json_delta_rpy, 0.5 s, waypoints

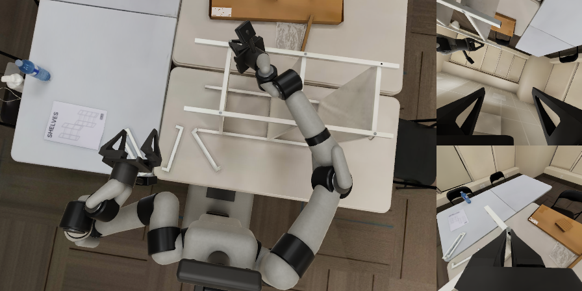R 614 56 537, 55 69 -47, 77 -64 -3, 8. L 278 250 673, 93 -2 -37, -12 94 -33, 89. Camera 227 38 1309, 8 2 -100, 15 -99 0

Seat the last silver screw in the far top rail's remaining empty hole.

{"right": {"position": {"x": 1.5, "y": 0.6, "z": -10.3}, "rotation": {"roll": -0.3, "pitch": 0.0, "yaw": -0.2}, "grip": 0.02}}
